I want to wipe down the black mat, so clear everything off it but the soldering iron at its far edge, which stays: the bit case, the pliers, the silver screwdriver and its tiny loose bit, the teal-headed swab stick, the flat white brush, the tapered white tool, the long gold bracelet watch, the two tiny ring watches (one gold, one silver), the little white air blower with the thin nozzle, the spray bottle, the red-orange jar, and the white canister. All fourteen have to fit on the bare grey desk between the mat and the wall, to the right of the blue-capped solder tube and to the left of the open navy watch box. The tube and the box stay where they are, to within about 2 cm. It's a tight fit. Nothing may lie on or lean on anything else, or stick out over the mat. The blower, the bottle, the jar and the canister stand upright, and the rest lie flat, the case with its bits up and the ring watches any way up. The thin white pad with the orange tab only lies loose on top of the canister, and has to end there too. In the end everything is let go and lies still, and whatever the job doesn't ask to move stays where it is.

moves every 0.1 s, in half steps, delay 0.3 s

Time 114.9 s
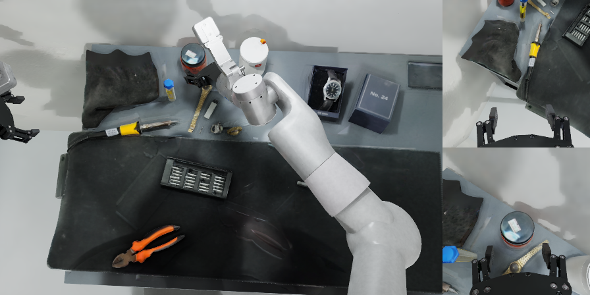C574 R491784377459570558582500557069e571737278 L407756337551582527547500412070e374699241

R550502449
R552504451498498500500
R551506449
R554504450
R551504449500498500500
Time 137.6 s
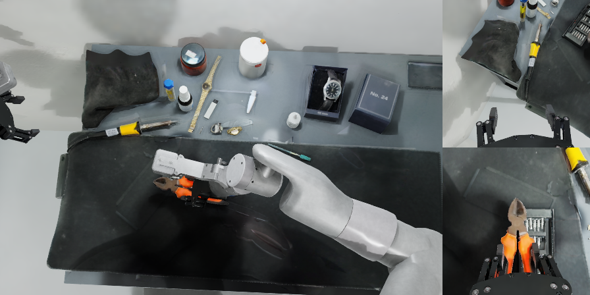C574 R485787308451586510521501598040e588740268 L407756337551582527547500412070e374699241

R539492567503532497490
R535494568501534498490
R526494566500534500490
R520492565502532500490
R515494564502532500490e477504514
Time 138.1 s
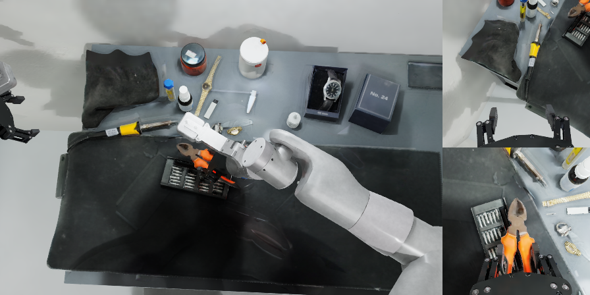C574 R496786324457587524550501587040e592736268 L407756337551582527547500412070e374699241

R511498563500532500490
R510496568500532500490
R505496565500532500490
R505502563500532500490e470482528
R503504563500530502490e475468533
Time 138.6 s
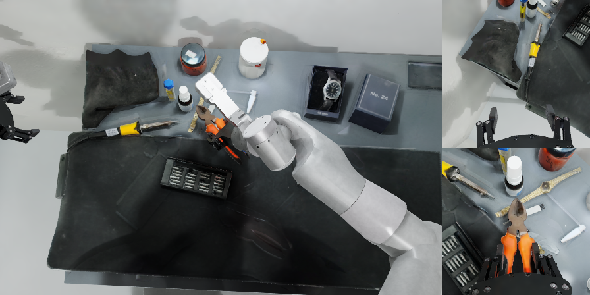C574 R502784341467587537574500567040e587737271 L407756337551582527547500412070e374699241

R515500572501530498490
R510504568500532498490
R507514562500532500490
R506520560500532500490e454488521
R510534549500532500490e455492517
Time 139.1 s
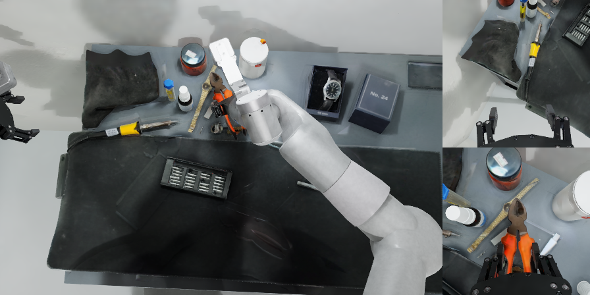C574 R505785359480587545591500541040e578735277 L407756337551582527547500412070e374699241

R508542541501532498490
R503550522501522498490
R495552503500512498490
R495542497498506499490
R495532495
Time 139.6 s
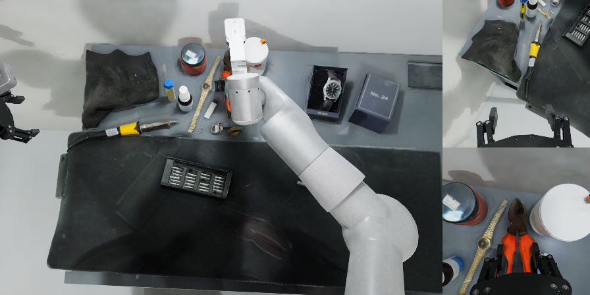C574 R508793372493586550599500513040e567734280 L407756337551582527547500412070e374699241

R496522499
R498518499
R498510499500500500515
R499510496500500500515
R501508496500500498511
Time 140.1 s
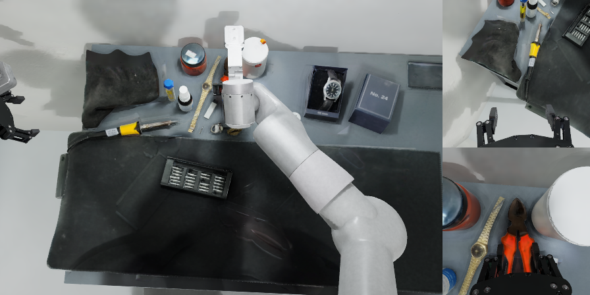C574 R508801373496587550600500508040e563736280 L407756337551582527547500412070e374699241

R501506496
R499504496
R499504496
R500504498
R498496499
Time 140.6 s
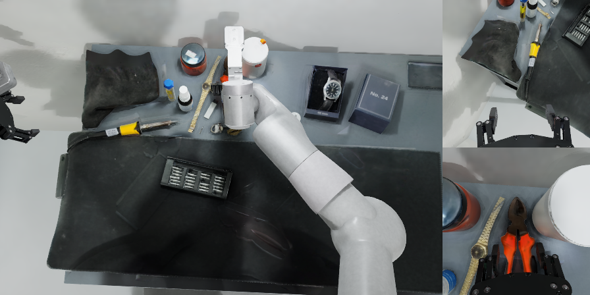C574 R507802373496587550600500508053e563737280 L407756337551582527547500412070e374699241

R498490499
R498476500
R500464502
R503452503
R503446503
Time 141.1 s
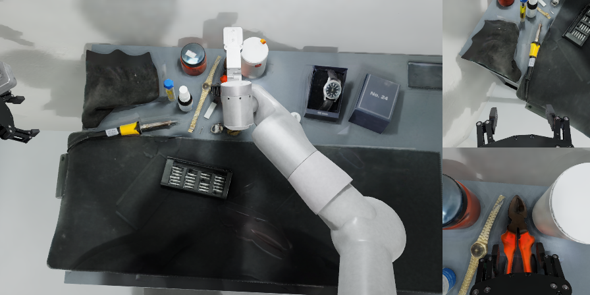C574 R507801372496587549600499508053e563737280 L407756337551582527547500412070e374699241

R501466506
R503486505
R504498501
hold
hold
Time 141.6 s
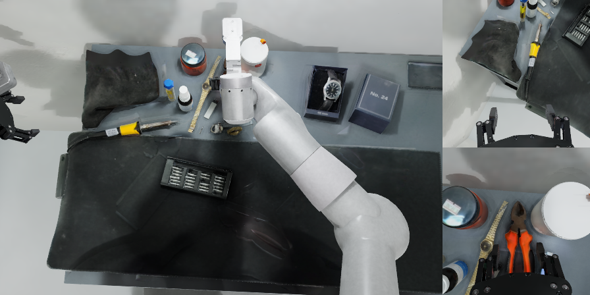C574 R507792372496587550600500508053e564734281 L407756337551582527547500412070e374699241

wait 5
R513488487500486500500
R526474471500472500500
R546482460500470500500
R551494455500468500500
R556502452501468498500
